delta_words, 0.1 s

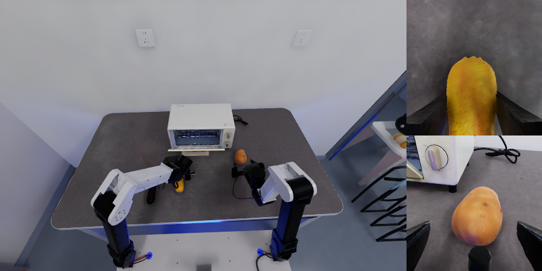R 218 801 497, -17 32 93, 98 -1 18, 93. L -131 822 427, -8 89 44, 99 1 17, 47. Camera 848, 0 75 66, 100 0 0

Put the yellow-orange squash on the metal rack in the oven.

R left 23 up 30 near 48 ccw 3 close 5 L tipaway 0 close 42
